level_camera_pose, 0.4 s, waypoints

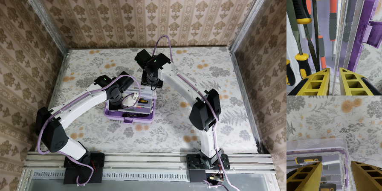R 6 772 494, -6 96 28, 98 11 -17, 45. L -161 803 402, -5 98 21, -1 21 -98, 11. Camera 954, -4 87 49, 100 5 0
R501693373494596528598511483045 L460701350495598521499521402011

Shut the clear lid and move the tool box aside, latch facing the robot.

R501695369495594534599509488030 L456690343517592536533529410012
